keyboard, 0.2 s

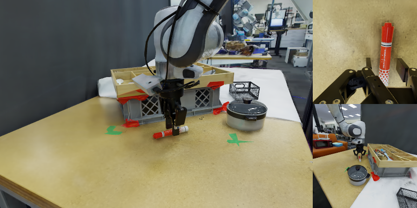R 38 293 554, 0 100 0, -37 0 93, 46. Camera 312, -1 35 94, 100 4 0

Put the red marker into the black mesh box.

> f3 x40
